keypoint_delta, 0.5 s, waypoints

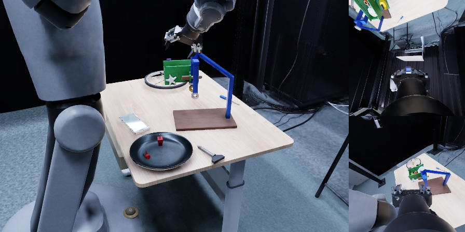R 9 311 974, -30 69 65, 93 38 2, 77. L 69 101 1392, 94 32 -10, 7 11 99, 20. Camera 628, 0 49 87, 100 1 0

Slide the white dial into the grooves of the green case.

R547492466480357531435432558 L493550372469507378456487413
